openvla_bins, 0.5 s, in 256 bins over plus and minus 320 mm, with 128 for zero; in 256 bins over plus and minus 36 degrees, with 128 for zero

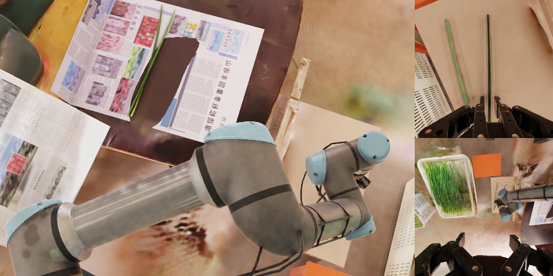R 438 202 738, 18 -16 97, -90 -43 10, 88. L 391 109 1500, 0 29 96, -72 -67 20, 22. Camera 1363, 0 -29 -96

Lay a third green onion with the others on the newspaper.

128 128 128 128 128 128 255 128 128 128 128 128 128 19
